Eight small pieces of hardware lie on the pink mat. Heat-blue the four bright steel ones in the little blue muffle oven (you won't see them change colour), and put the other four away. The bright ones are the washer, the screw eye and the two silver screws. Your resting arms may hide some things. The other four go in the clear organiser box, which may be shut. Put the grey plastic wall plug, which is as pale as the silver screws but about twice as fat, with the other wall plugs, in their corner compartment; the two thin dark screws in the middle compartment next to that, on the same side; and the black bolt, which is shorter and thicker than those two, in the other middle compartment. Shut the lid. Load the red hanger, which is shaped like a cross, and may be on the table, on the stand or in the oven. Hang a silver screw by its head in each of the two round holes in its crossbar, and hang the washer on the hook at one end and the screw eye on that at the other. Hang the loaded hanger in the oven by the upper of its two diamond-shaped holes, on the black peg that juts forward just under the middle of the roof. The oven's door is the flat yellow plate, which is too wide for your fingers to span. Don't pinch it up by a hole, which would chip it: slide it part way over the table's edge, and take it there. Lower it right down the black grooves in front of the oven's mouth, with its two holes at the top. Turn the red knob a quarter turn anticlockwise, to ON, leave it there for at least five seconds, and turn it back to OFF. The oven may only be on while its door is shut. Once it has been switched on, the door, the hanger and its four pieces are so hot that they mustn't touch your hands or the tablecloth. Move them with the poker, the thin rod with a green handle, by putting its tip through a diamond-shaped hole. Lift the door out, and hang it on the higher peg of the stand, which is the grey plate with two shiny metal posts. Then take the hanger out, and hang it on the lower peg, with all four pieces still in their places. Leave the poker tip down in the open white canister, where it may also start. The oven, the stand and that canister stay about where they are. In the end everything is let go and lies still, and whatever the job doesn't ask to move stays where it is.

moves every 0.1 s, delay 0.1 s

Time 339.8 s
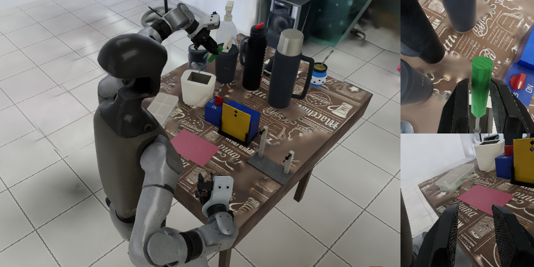C545 R501680394480505598595526518027e475656329 L516659508569572494483508402016e457635475

L499502501
L499502500
L499502500
L499502501
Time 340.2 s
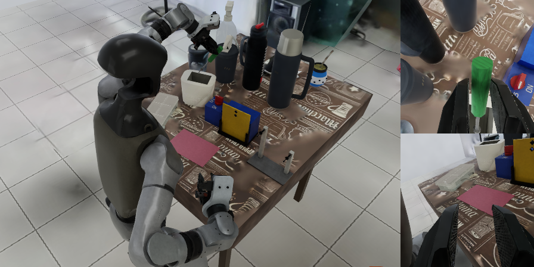C545 R501680394480505598595526518027e475656329 L516659508569572494483508402016e457635475

L499502502
L499502501
L499502500
hold
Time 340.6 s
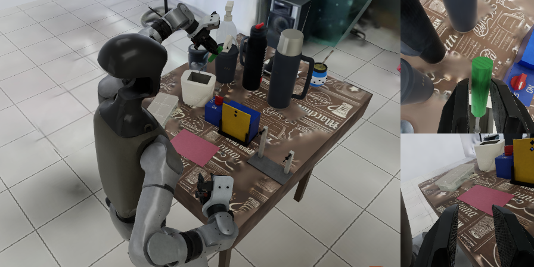C545 R501680394480505598595526518027e475656329 L516659508569572494483508402016e457635475

L499502501
L499502501
L499502501
L499502501
